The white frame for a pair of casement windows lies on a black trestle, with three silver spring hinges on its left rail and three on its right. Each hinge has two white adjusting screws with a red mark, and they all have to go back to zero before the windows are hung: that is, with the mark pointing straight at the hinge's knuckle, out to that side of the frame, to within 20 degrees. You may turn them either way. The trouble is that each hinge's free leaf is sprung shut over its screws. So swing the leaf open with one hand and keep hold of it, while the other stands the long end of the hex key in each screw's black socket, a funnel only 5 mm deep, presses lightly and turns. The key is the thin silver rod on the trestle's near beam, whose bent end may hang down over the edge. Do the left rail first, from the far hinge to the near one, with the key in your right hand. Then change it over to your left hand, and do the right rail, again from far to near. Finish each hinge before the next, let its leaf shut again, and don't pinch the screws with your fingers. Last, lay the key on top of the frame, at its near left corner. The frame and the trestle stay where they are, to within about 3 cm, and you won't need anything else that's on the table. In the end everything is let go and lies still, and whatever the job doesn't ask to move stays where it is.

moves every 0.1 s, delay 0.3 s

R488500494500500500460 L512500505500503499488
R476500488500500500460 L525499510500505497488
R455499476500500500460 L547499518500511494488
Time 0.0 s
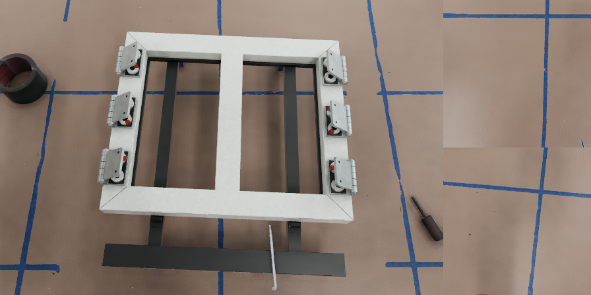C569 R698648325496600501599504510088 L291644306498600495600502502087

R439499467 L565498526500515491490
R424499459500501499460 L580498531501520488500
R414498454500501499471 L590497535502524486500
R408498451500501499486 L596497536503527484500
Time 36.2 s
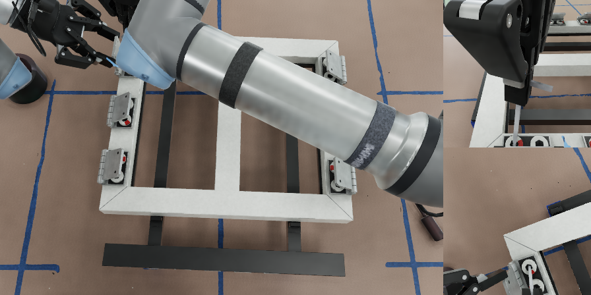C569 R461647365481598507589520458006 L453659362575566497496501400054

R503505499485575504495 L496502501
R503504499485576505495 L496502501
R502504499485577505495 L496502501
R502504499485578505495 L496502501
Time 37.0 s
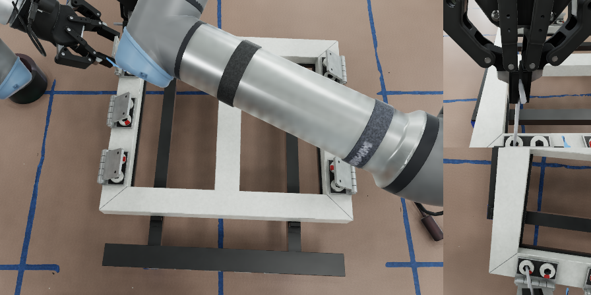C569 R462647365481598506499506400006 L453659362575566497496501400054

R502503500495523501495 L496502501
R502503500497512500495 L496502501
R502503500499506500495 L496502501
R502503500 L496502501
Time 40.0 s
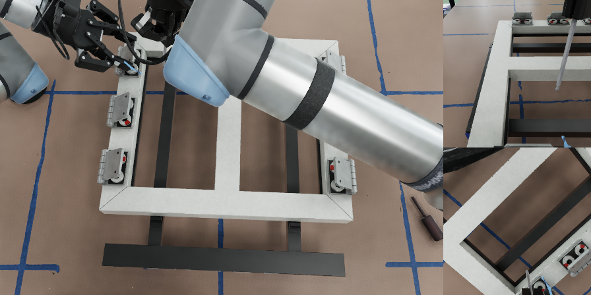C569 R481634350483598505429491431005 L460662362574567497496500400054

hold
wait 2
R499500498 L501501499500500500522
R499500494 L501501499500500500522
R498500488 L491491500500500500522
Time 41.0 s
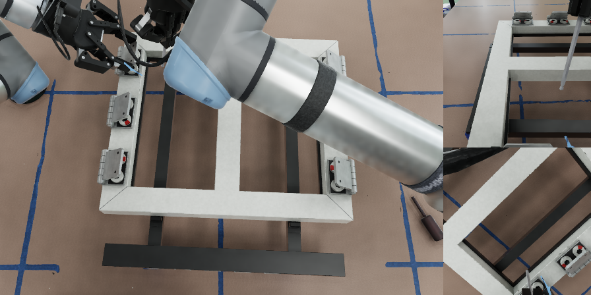C569 R481633349482598505429491430005 L460662362574567497496500400068

R499500474 L480483442
R498500473 L488491424
R498501473 L494497411
R498501474 L502503425
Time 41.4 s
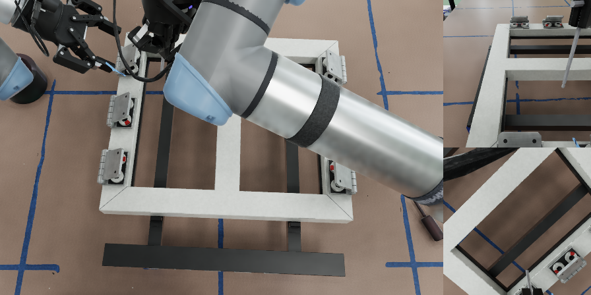C569 R480633344482598505429491430005 L455657360574567497496500400076

R499501475 L507507443
R499500479 L516514464
R500500483 L523521479
R500500489 L525523489
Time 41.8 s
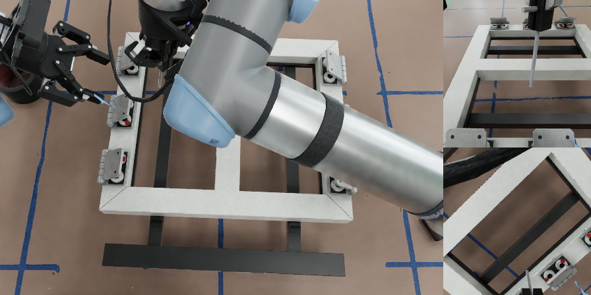C569 R480633337482598505429491430005 L452655341574567497496500400076

R500501493 L525523494
R500501496 L519518498
R500501498 L513512499
L507507499
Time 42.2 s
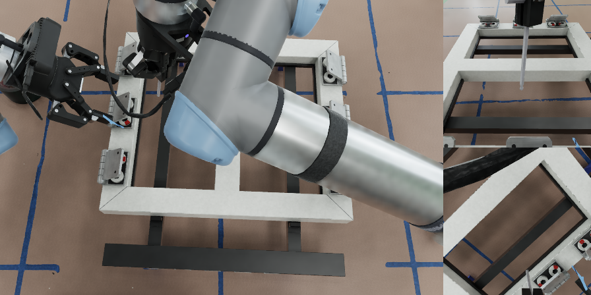C569 R480633333482598505429491430005 L457659334574567497496500400076

L504504500
L502502500
hold
hold
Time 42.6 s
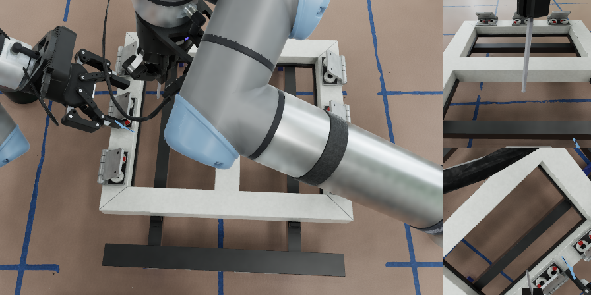C569 R479633332482598505429491430005 L460663333574567497496500400076

hold
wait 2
L500500500500500500460
L500500500500500500460
L500500500500500500460
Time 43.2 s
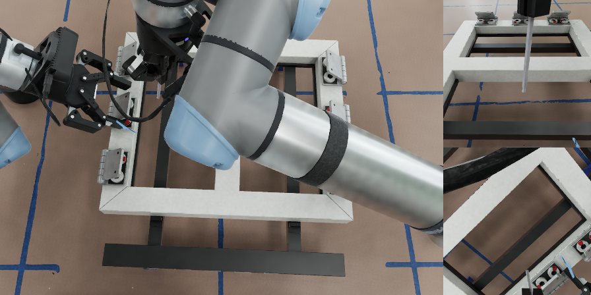C569 R480633332482598506429491431005 L461663333574567497496500400076

hold
L497497500500500500460
L494493500500500500460
R494502502499500501495 L487490500500500500460
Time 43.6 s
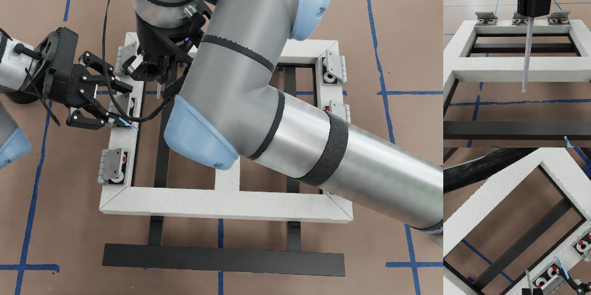C569 R480633332482598506429491431005 L461663333574567497496500400060

R488504503 L481487501500500500460
R478507505499501501495 L475488502
R469508507500502501495 L472490502
R464511508500503501495 L473494502
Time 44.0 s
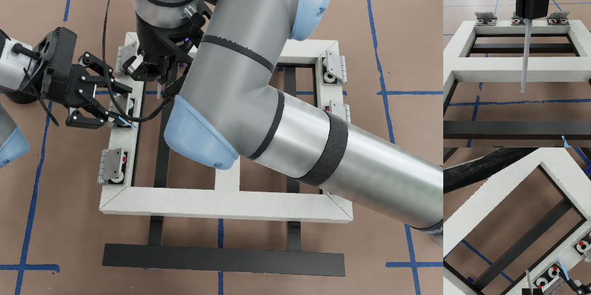C569 R479634332483598505429491431005 L460662333574567497496500400055

R461514508500503501495 L476497502
R462519507500503501495 L482499502
R463523506499503501495 L487500501
R470523504 L492501501
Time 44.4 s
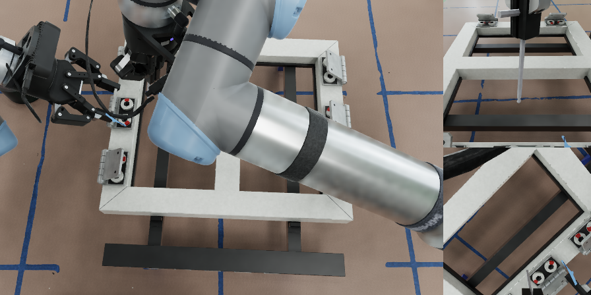C569 R475635333482598505428490431005 L455660333574567497495500400055

R477522502 L494501501
R484515501 L496501501
R490509500 L496501501
R493504500 L496501501
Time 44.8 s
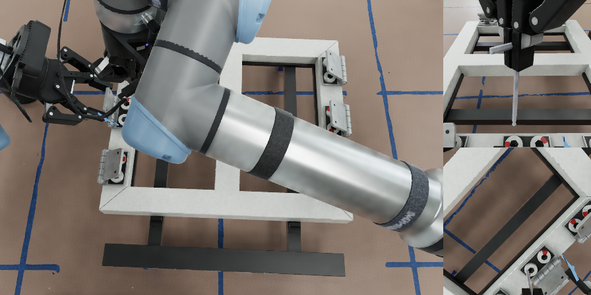C569 R466641335482598505426490433005 L452660334574567497495500400054

R496501499 L496501501
R497500499 L496501501
R497499499 L496501501
R498499499 L496501501
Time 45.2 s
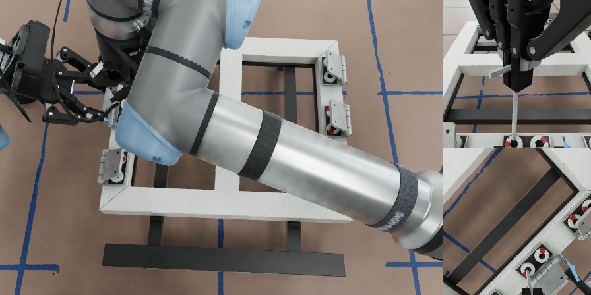C569 R463644336482598504426489434005 L452660334574567497495500400054

R498499500 L497501501
L497501501
L497501501
L497501501
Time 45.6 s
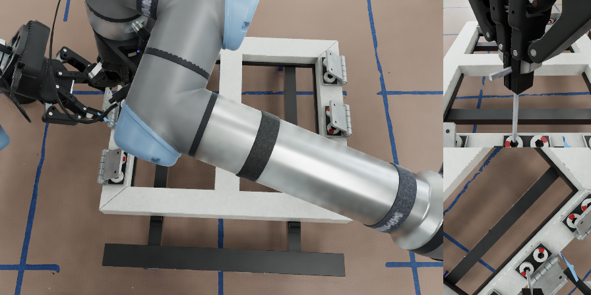C569 R462645336481598505426489434005 L452660334574567497495500400054

L496501501
L496501501
R501501500500504500495 L496501501
R502502500499508500495 L497501501
R502504500498511500495 L497501501
R503505499498512500495 L497501501
R503506500498510500495 L497501501
R502507500499507500495 L497501501
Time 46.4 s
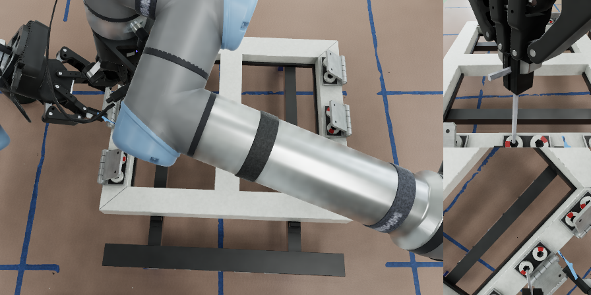C569 R462644336481598505424489436005 L452660334574567497495500400054

R502508500499504500495 L497501501
R501509500 L497501501
R501509500 L497501501
R501509500 L497501501
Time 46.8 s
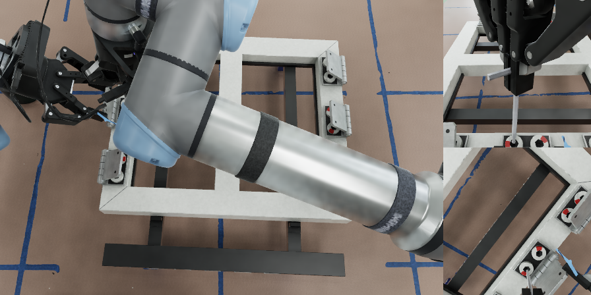C569 R462645336481598505419488442005 L452660334574567497495500400054

R501508501 L497501501
R500507502 L497501501
R500506502 L497501501
R500505502 L497501501
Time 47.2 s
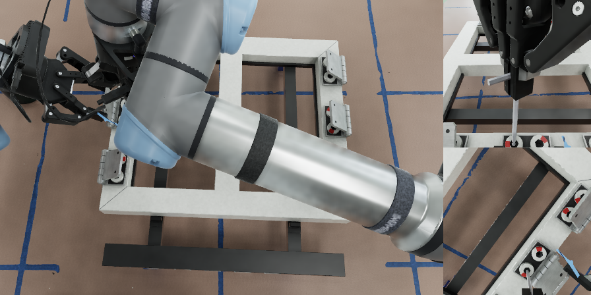C569 R462646336481598505418487444005 L452660334574567497495500400054

R501505501501493499495 L497501501
R502504501503485498495 L497501501
R503504501506466497495 L497501501
R503504500510449497495 L497501501
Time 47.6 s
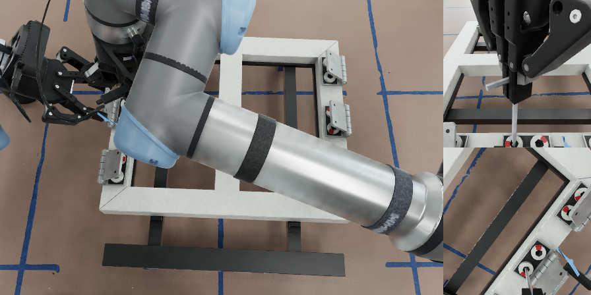C569 R461647336481598505418487444006 L452660334574567497495500400054

R503504500512436496495 L497501501
R503503499514428496495 L498501501
R503503499514423495495 L498501501
R503503499515421495495
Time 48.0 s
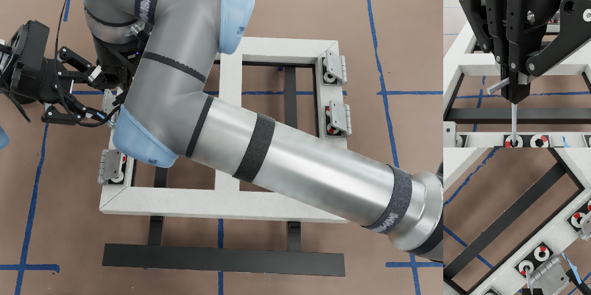C569 R461647336481598505429490430006 L451660334574567497495500400054

R503503499515420495495
R503503499515420495495
R503503499511439496495
R503504499508458497495
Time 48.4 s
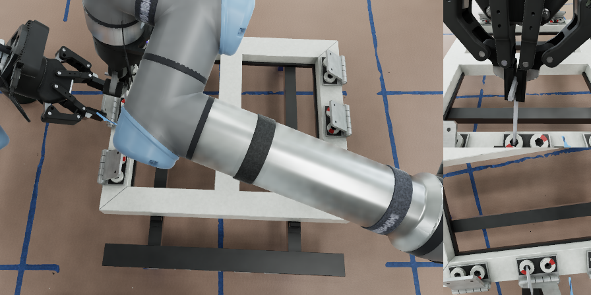C569 R461647337481598505491504401005 L451660334574567497496500400054

R503504499504476498495
R503504500502488499495
R502504500501495499495
R503504500
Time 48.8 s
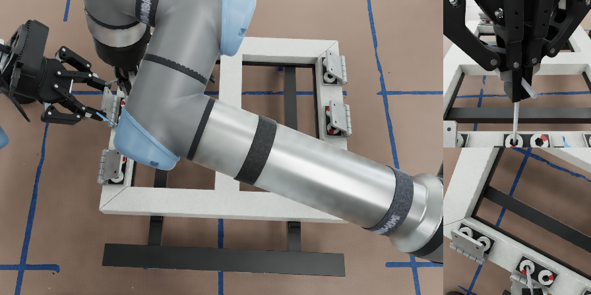C569 R461647336481598505543513411005 L451660334574567497496500400054

R503504500
R503504500
R503503499
R503503499
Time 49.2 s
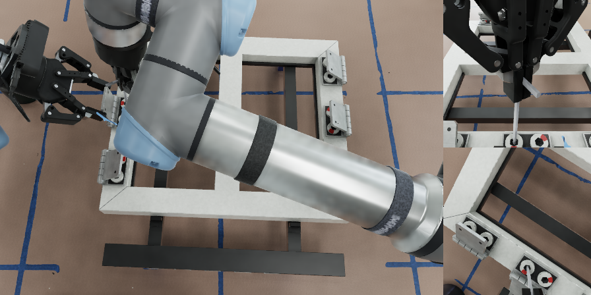C569 R461647337481598505550514414005 L451660334574567497496500400054

R503503499
R503503499
R504497499
R505492499
R504490494500498499495
R502490490500495499495
R500493484501492499495
R499496477502489499495
R498500476502489499495
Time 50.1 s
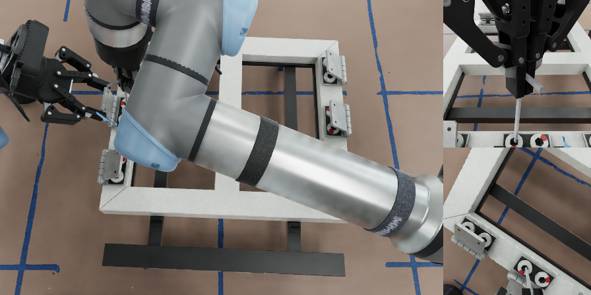C569 R462646336482598505550514415005 L451660334574567497496500400054

R498502478502489500495
R499502484501492500495
R499501490501495500495
R500501495
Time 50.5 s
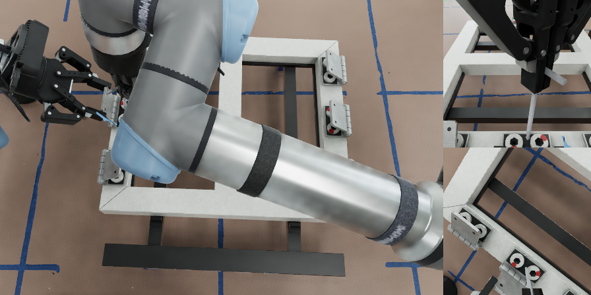C569 R462645332482598505556514418005 L451660334574567497496500400054

R500500498
hold
hold
hold
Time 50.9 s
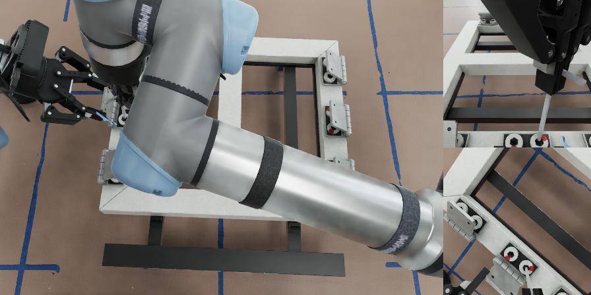C569 R461645328482598505561515422005 L451660334574567497496500400054

hold
R500500500500502500495
R499501500499504500495
R499503500499504500495
R499504500499503500495
R498506500
R498505500
R498505500
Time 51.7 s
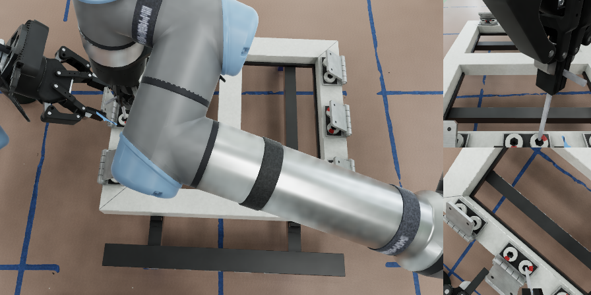C569 R462645328482598505560515421005 L451660334574567497496500400054

R498505500
R499504501
R499504501499508501495
R499503501497516501495
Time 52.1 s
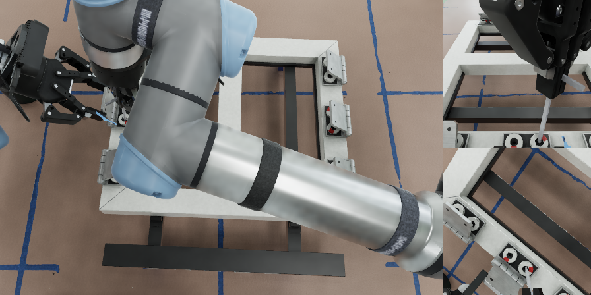C569 R461646328482598505559515420006 L451660334574567497496500400054

R499503500494536502495
R500503500490553503495
R501503500487567503495
R501503499486576503495
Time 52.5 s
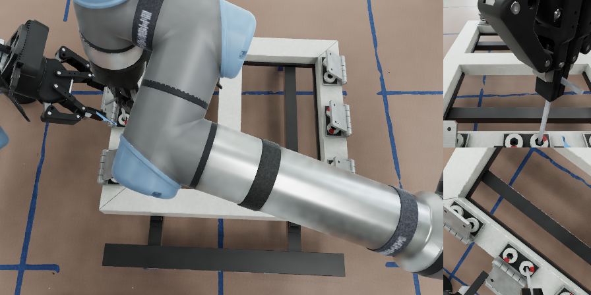C569 R461647328482598505554514417005 L451660334574567497496500400054

R501502499485581504495
R501502500484583504495
R501502500484584504495
R501501500484584504495
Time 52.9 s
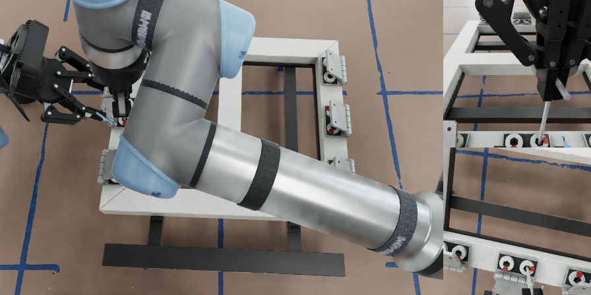C569 R461647328481598505515508401005 L451660334574567497496500400054

R501501500484585504495
R501501500484585504495
R501501501484585504495
R501501501484586504495
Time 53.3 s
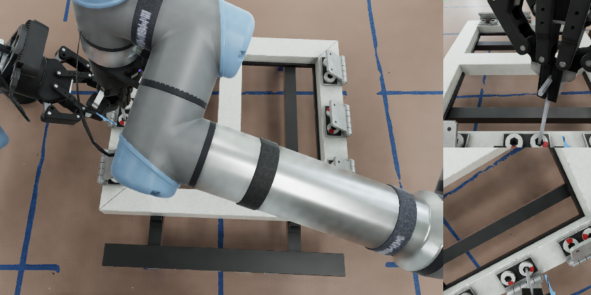C569 R461647328481598505441493419005 L451660334574567497496500400054

R501501501488565503495
R501501501491545502495
R501501501495527501495
R501501501497514500495
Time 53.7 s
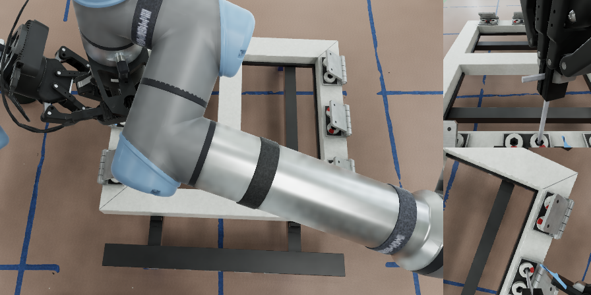C569 R461647328482598505404483477005 L451660334574567497496500400054

R501501501499507500495
R501501501499503500495
hold
R501500501
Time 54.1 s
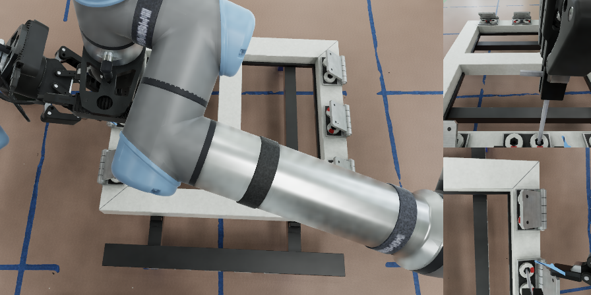C569 R461647328482598505402481507005 L451660334574567497496500400054

hold
hold
hold
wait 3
R501501501
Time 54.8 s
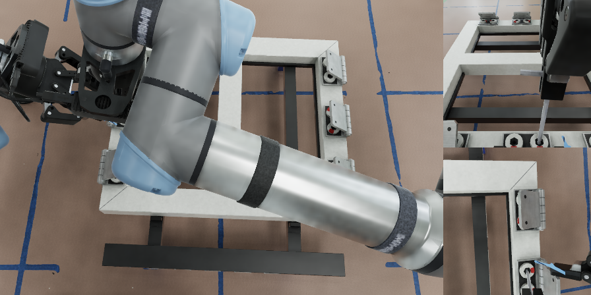C569 R461647327482598505402481509005 L451660334574567497496500400054

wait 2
R501495500
R502490500
R506485500503489499495
R509480499505478499495
R516475497508461498495 L501500500499499501490
R522472496510447497495 L504499499
R528472493512437497495 L511500499
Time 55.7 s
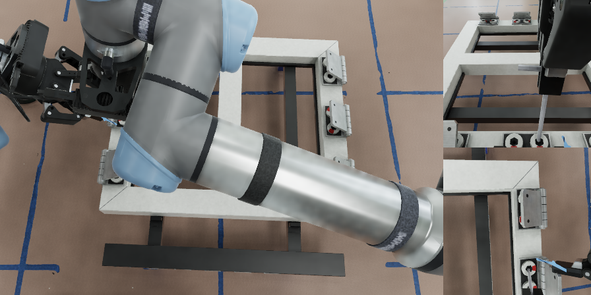C569 R462645328482598505402482507005 L451660334574567497496500400054

R532473490513430496495 L517501499
R535477486514427496495 L523504498
R537480483514425496495 L527507498
R533484484512435497495 L524509498
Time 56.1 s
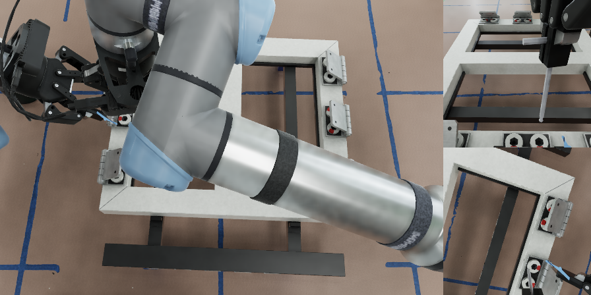C569 R467639327482598505407485467005 L451660334574567497496500400054

R528487485510445497495 L520510498
R519491489507462498495 L514507498
R512494493505476499495 L509505499
R506497496503487500495 L506503499
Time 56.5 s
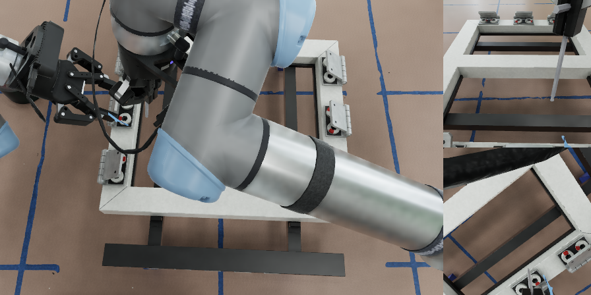C569 R474635324483598506436493423005 L456661334574568497497499400054

R503498497501494500495 L504502499
R501499498501497500495 L503501499
L503500499
L503500499
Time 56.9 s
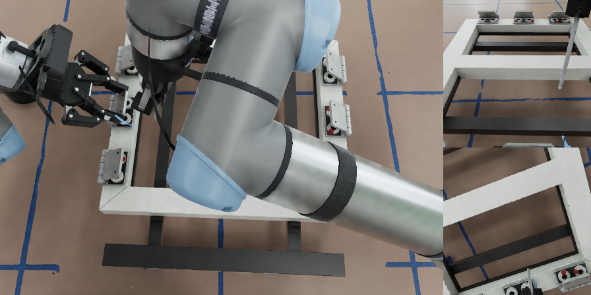C569 R479633322482598506462499407005 L459662334574568497497499400054

L502500499
L502500499
L502500499
L502500499
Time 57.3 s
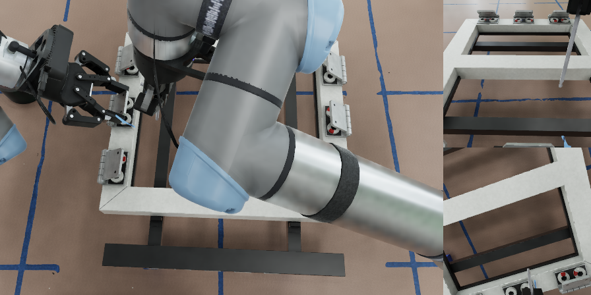C569 R479633322482598506465499406005 L459663334574568497497499400054

L502500499
L502500499
R500500497500499500495 L502500499500500500522
R499500494500497500495 L502500499500500500522
R499500488501494500495 L492490499500500500522
R499500484501491500495 L481481500500500500522
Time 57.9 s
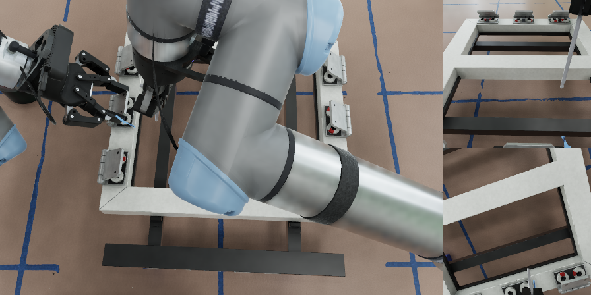C569 R479633321482598506465499406005 L459663334574568497497499400054

R500500479501489500495 L475475494500500499515
R500500476502488500495 L470472490
R500500475502487500495 L475477465
R500500474502486499495 L481482441
